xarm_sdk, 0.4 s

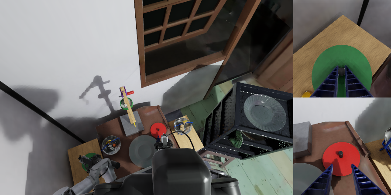R 375 -44 82, 86 11 -49, 9 -99 -5, 40. L 221 463 82, 30 64 -71, 91 -42 0, 15. Camera 48 59 1342, 46 -1 -89, -4 -100 -1
right.set_servo_cartesian([374.8, -43.5, 81.9, -173.8, -60.3, -0.1])
right.set_gripper_position(326)
left.set_servo_cartesian([220.7, 462.6, 82.3, -179.8, -44.9, 65.0])
left.set_gripper_position(120)

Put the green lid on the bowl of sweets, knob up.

right.set_servo_cartesian([379.3, -48.6, 66.0, -178.2, -61.3, 11.8])
right.set_gripper_position(330)
left.set_servo_cartesian([220.3, 462.4, 81.8, -179.8, -44.9, 65.1])
left.set_gripper_position(0)
